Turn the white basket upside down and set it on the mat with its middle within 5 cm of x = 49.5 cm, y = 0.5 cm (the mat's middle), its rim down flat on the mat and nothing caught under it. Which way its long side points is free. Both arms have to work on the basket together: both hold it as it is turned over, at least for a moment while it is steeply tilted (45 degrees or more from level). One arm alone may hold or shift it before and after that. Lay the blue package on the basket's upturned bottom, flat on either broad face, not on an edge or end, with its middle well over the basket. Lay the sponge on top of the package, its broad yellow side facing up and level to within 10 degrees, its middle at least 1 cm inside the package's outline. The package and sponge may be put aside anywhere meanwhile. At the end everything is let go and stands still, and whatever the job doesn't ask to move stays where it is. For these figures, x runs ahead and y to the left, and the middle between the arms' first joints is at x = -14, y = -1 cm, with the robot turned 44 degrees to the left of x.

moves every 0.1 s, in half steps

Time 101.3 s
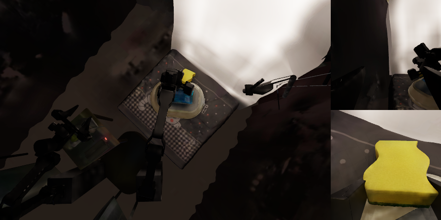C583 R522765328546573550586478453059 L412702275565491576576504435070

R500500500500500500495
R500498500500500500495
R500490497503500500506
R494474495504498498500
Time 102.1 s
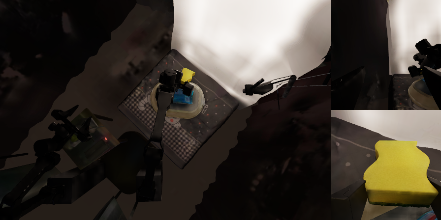C583 R521758327547570553586479453059 L412702275565491576576504435070

R494474492505500497500
R493474493
R493470493504498498500
R493468493505498497500
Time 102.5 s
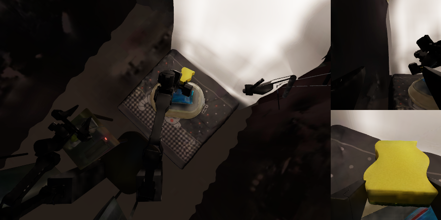C583 R519752325548568556586479453059 L412702275565491576576504435070

R494470492505498497500
R493474493
R494484497
R497494500
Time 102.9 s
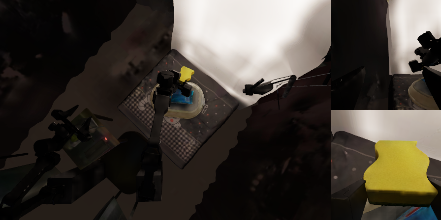C583 R518748325548567557586479453059 L412702275565491576576504435070

hold
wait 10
R500500500501500499500
R500498497504500498500
R496500496508500500500
